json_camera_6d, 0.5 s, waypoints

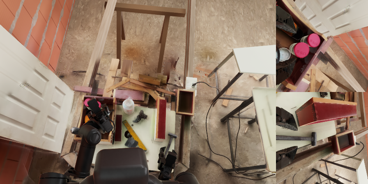R 188 351 1244, 25 -37 90, 93 33 -12, 43. L -257 105 1253, -37 -22 91, 84 -51 22, 66. Camera 1348, 2 -39 -92
{"right": {"position": [0.188, 0.351, 1.244], "rotation": [0.257, -0.869, -0.423, 0.935, 0.335, -0.119], "gripper": 0.043}, "left": {"position": [-0.257, 0.105, 1.253], "rotation": [-0.412, -0.834, -0.366, 0.835, -0.506, 0.215], "gripper": 0.066}}

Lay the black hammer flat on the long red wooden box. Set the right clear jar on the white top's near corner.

{"right": {"position": [0.179, 0.357, 1.251], "rotation": [0.273, -0.861, -0.430, 0.924, 0.359, -0.133], "gripper": 0.042}, "left": {"position": [-0.250, 0.098, 1.264], "rotation": [-0.430, -0.826, -0.365, 0.817, -0.528, 0.232], "gripper": 0.066}}
